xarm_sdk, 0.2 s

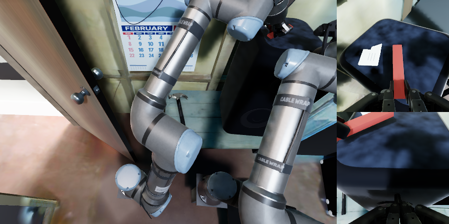R 393 -417 561, 51 2 -86, 5 -100 0, 0. L 494 -320 628, 34 -49 -81, -82 -58 0, 21. Camera -128 31 1078, 48 3 -88, 8 -100 2
right.set_servo_cartesian([392.9, -416.6, 561.5, 179.9, -30.6, 2.8])
right.set_gripper_position(2)
left.set_servo_cartesian([494.4, -320.2, 628.2, 179.8, -36.4, -54.7])
left.set_gripper_position(207)

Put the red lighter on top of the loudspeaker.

right.set_servo_cartesian([392.6, -416.6, 561.4, 179.9, -30.6, 2.8])
left.set_servo_cartesian([495.1, -329.1, 624.3, 180.1, -36.7, -57.3])
left.set_gripper_position(0)
